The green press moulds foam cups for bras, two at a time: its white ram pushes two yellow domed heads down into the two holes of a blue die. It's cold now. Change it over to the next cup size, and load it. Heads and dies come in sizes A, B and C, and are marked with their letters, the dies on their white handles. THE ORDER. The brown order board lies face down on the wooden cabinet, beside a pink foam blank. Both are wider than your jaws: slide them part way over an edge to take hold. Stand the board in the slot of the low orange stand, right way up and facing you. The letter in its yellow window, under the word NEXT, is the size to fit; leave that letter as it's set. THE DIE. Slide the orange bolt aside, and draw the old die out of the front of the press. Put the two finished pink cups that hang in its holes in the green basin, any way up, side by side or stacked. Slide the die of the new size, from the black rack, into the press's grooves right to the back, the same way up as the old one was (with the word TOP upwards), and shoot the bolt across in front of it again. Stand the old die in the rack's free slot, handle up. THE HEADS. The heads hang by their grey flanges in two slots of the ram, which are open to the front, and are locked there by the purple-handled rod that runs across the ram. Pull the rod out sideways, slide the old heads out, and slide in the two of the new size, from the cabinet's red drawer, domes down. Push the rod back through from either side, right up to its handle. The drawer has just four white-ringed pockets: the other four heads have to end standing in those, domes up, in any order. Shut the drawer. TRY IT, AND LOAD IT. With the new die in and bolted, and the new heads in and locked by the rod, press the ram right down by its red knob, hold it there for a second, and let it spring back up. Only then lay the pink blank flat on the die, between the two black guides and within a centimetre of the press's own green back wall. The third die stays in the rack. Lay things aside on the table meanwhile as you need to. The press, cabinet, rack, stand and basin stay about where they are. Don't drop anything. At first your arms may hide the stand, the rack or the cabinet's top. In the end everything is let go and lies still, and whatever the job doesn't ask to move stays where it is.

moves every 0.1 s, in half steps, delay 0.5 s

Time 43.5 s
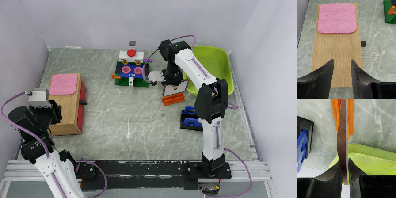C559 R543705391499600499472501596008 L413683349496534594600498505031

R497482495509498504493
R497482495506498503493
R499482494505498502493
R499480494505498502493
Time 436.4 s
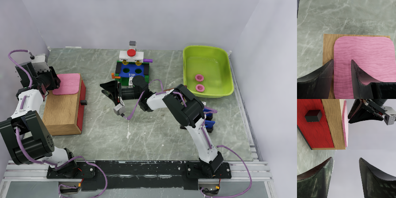C559 R453700380401502490498400504046 L398700393500555583599488508031

R473532517 L531510481492502493500
R474532519496506497500 L528510480493502495500
R474534519496506497500 L526510481493502495500
R478536519496504497500 L522510481493502495500
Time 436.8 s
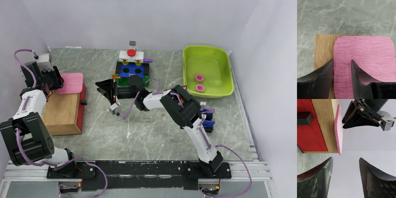C559 R449698380401499490501400500046 L401700393500555583599488508031

R482536517496504497500 L519510480492502493500
R486536517496504497500 L517510481492502493500
R491534517496504497500 L516510480492502493500
R491532517496504497500 L516510480493504495500
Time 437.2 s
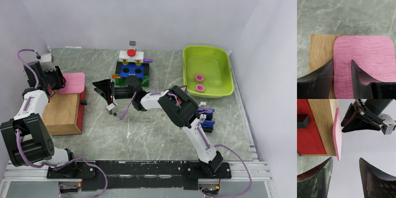C559 R445698380401499490501400500046 L403700393499555583599488508031

R491530517496504497500 L516510480493504495500
R491530517496504497500 L516510480493504495500
R491530517496504497500 L516510480493504495500
R491530517496504497500 L516510480493504495500
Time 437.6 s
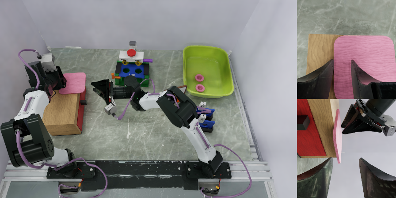C559 R444698381401499490502400500046 L404700393499555583599488509031

R491530517496504497500 L516510480493504495500
R492530514496504497500 L515510482493504495500
R496522509496504497500 L513510486493502495500
R498508505 L510508490493502495500
R499496503 L509508491493502495500
R498494501 L509508491494502497500
R500494500 L509508491494502497500
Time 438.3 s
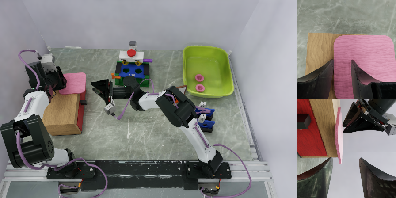C559 R443700382400499491501400500046 L405700393499555583599488509031

R500494500 L509508491494502497500
R499494498 L509508491494502497500
R499494498 L507508492494502497500
R500494500 L507508492494502497500
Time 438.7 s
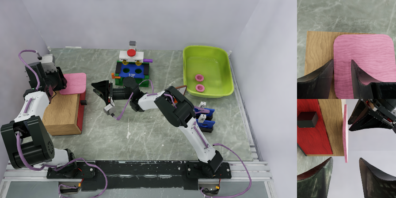C559 R443703383400500492500400501046 L405700392500556583599488509031

R499494498 L506508494495502496500
R499494498 L506508494495502496500
R500494500 L506508494495502496500
R499494498 L506508494495502496500
R500494500 L506508494495502496500
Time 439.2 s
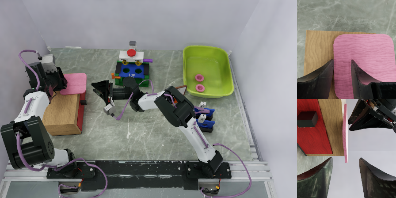C559 R443703383400500492500400501046 L405700392500556583599487508031

R500494500 L506508494495502496500
R499494498 L506508494495502496500
R500494500 L506508494495502496500
R499494498 L504508495
R499494498 L504506495
R499494498 L503506496
R499494498 L503506496
R500494500 L501506497
R500494500 L501504497
R500494500 L501506497
